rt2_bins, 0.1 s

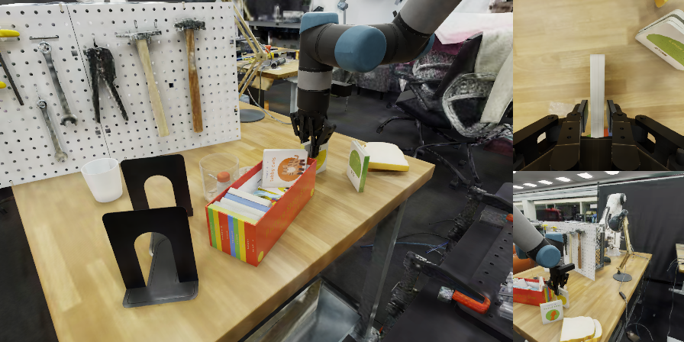R 547 -18 81, 0 0 -100, -100 8 0, 23. Camera 117 525 408, 66 -56 -50, -66 -75 -2

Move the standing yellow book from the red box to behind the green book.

0 128 128 130 128 128 128 121
